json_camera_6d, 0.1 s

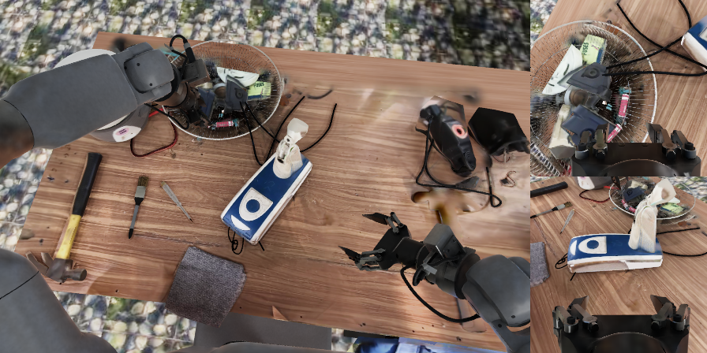R 185 116 768, -54 -15 83, 65 -70 29, 87. L -149 -158 940, 23 10 97, 32 93 -17, 52. Camera 927, 0 -38 -93
{"right": {"position": [0.185, 0.116, 0.768], "rotation": [-0.540, -0.694, -0.476, 0.649, -0.704, 0.289], "gripper": 0.087}, "left": {"position": [-0.149, -0.158, 0.940], "rotation": [0.922, -0.343, -0.181, 0.316, 0.934, -0.165], "gripper": 0.052}}

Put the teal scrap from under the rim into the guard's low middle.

{"right": {"position": [0.185, 0.116, 0.768], "rotation": [-0.540, -0.694, -0.477, 0.649, -0.704, 0.289], "gripper": 0.087}, "left": {"position": [-0.168, -0.138, 0.901], "rotation": [0.923, -0.337, -0.184, 0.309, 0.936, -0.167], "gripper": 0.080}}
